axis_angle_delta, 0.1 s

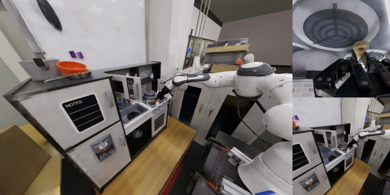R 732 -125 15, 37 60 -71, -85 53 0, 19. Camera 227 451 464, 67 -57 -48, -67 -74 -4

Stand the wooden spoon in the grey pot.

position: -0.2 -0.1 0.2; rotation: -0.35 0.65 0.67 0.1; gripper: 0.0
